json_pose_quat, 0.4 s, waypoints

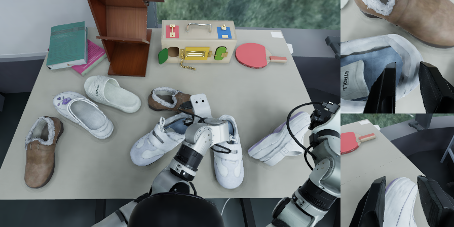R 374 -417 196, 84 -41 -36, -44 -90 0, 34. L 374 -44 112, 53 31 -79, 33 -93 -14, 20. Camera 89 6 688, 47 3 -88, 7 -100 0
{"right": {"position": [0.374, -0.417, 0.196], "rotation": [0.128, 0.803, -0.187, 0.551], "gripper": 0.034}, "left": {"position": [0.374, -0.044, 0.112], "rotation": [0.122, -0.935, -0.137, -0.303], "gripper": 0.020}}

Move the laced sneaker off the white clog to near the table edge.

{"left": {"position": [0.375, -0.043, 0.106], "rotation": [0.118, -0.936, -0.135, -0.303], "gripper": 0.000}}
